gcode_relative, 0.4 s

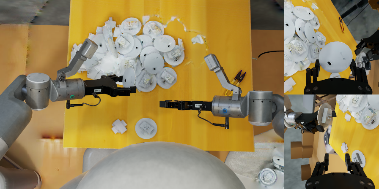R 294 -45 138, 7 90 -42, 20 -43 -88, 35. L 349 77 125, 20 -87 -45, -56 -48 68, 64. Camera 124 22 1261, 17 1 -99, 4 -100 0

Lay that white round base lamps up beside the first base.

T1 G91 G1 X22.8 Y5.1 Z26.3 A16.8 B12.8 C-9.1 S36.2
T2 G91 G1 X-22.9 Y-42.5 Z26.2 A-23.8 B2.7 C-0.4 S56.9
